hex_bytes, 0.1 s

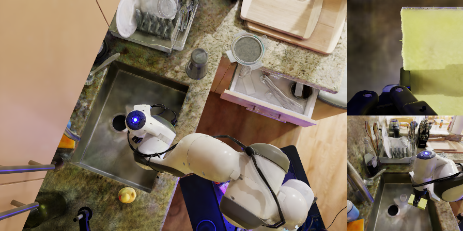R -119 1237 126, 2 100 -2, -69 0 -72, 58. Camera 1387, 0 99 16, 100 0 0

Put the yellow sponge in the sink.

7F381E899800800800CE6
